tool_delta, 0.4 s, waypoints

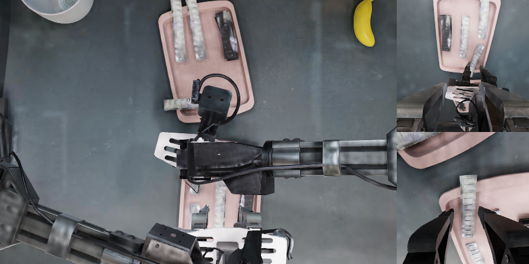R -21 829 -11, 0 100 0, 96 0 -26, 31. L 17 679 -89, 0 96 27, -100 0 0, 46. Camera 854, -3 100 5, 100 3 0

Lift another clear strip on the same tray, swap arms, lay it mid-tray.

R501502503499500500499 L500500500500500500500
